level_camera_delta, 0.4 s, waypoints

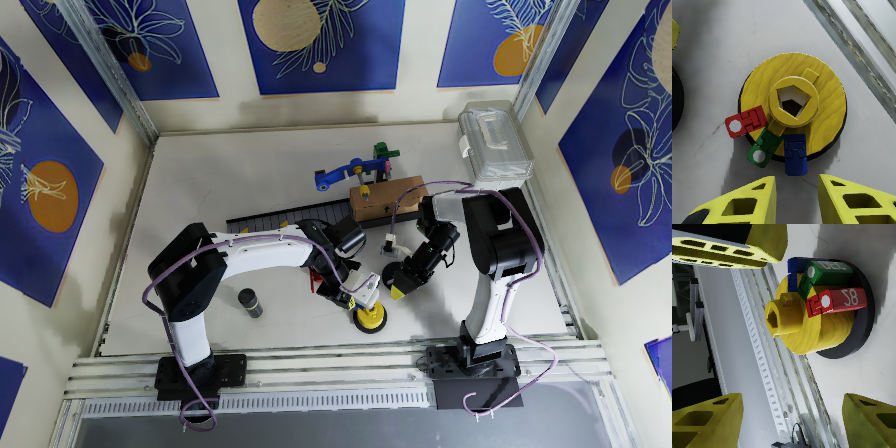R 117 861 343, -60 53 -59, 31 84 44, 50. L 14 878 340, 40 89 -22, -52 2 -86, 19. Camera 941, -3 85 53, 100 3 0

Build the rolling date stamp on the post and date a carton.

R500500500500500500501 L497509501501498505499
